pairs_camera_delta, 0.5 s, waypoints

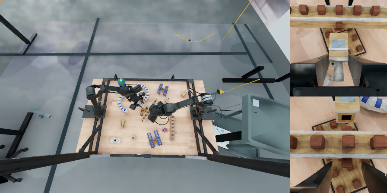R 68 137 993, -41 10 90, 56 -75 34, 37. L -28 82 1023, 54 63 55, -54 77 -35, 31. Camera 1046, 0 -41 -91

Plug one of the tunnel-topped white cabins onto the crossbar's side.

R: position x=+0 y=+1 z=+0 rotation rx=+0.0 ry=+0.2 rz=+0.0 grip=-37 | L: position x=+2 y=+1 z=-1 rotation rx=+0.0 ry=+0.0 rz=+0.1 grip=-31
